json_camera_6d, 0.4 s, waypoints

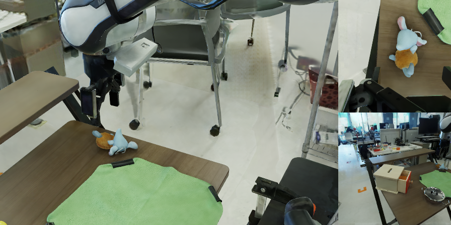R -147 7 945, 0 84 54, -35 50 -79, 89. Camera 601, 0 -84 -54
{"arm": {"position": [-0.147, 0.007, 0.945], "rotation": [0.937, 0.193, -0.292, -0.350, 0.504, -0.790], "gripper": 0.089}}

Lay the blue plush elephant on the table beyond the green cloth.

{"arm": {"position": [-0.136, 0.010, 0.936], "rotation": [0.931, 0.195, -0.307, -0.364, 0.495, -0.789], "gripper": 0.089}}
